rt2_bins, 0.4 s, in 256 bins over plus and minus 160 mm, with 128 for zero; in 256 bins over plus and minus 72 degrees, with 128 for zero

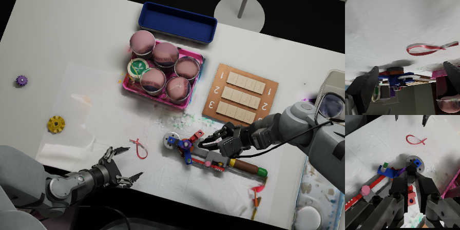R 343 8 138, -20 69 -70, 72 59 37, 13. L 259 189 40, 54 -54 -64, 71 71 0, 79. Camera 142 42 1317, 22 6 -97, 26 -97 0

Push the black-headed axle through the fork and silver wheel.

0 131 183 116 122 165 104 255 128 128 128 128 128 128 51
